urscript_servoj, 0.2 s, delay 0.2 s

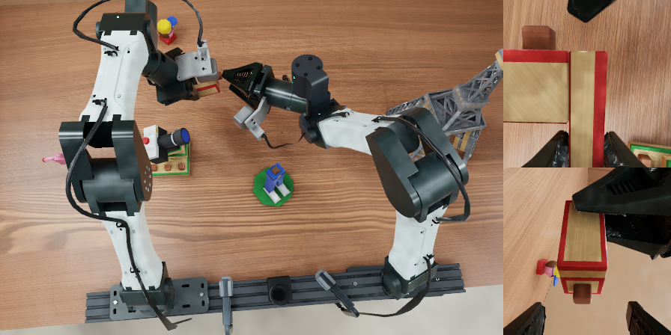R joints 26 117 61 42 -37 -105, 432 70 140, 43 89 -17, -1 20 98, 53. L joints -3 123 107 -71 27 82, 423 155 124, 4 -44 -90, -100 -8 0, 15. Camera -4 50 883, 31 -1 -95, -7 -100 -1
servoj([0.4613, 2.0482, 1.0609, 0.7385, -0.6517, -1.8337]) # right
rq_move(113) # right
servoj([-0.0525, 2.1477, 1.8619, -1.2366, 0.4775, 1.4349]) # left
rq_move(214) # left

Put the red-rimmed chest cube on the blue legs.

rq_move(116) # right
servoj([-0.0541, 2.1487, 1.8790, -1.2467, 0.4835, 1.4348]) # left
rq_move(255) # left
